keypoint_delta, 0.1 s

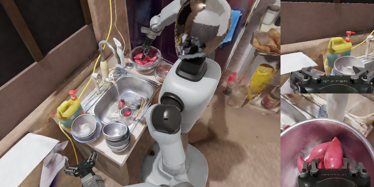R 2 933 1151, -37 92 -10, -12 6 99, 58. L -296 797 317, -56 28 78, 81 1 58, 102. Camera 1039, -1 77 64, 100 1 0

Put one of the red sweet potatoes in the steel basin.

R501495500501499495500500504
